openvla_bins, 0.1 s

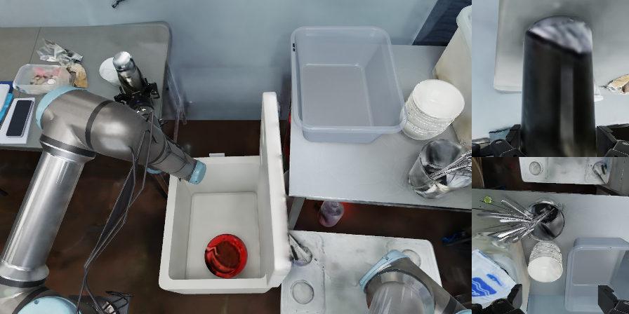R 497 -84 593, 8 -2 100, -100 -2 8, 88. L -365 -259 1209, -37 -70 60, -92 36 -15, 87. Camera 1728, -5 -46 -89

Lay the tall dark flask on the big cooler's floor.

128 128 128 128 128 128 255 128 128 128 128 128 128 243
